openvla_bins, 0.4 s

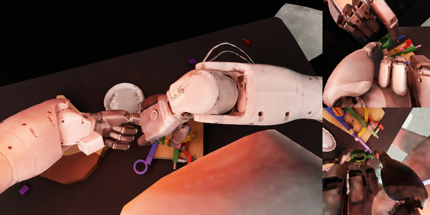R 1 83 631, 9 41 91, 98 14 -16, 24, tips -52 -76 196, -48 -108 196, -28 -77 96, -8 -81 89, 9 -88 81. L -24 44 649, 98 11 -16, 10 38 92, 9, tips -48 84 191, -48 102 191, -29 79 95, -10 81 92, 9 87 82. Camera 801, 0 -37 -93

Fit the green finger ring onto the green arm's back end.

127 124 120 128 128 128 73 128 129 128 128 127 128 128 128 128 128 128 128 128 128 128 128 128 128 128 128 128 0 128 128 128 128 128 128 128 128 128 128 128 128 128 128 128
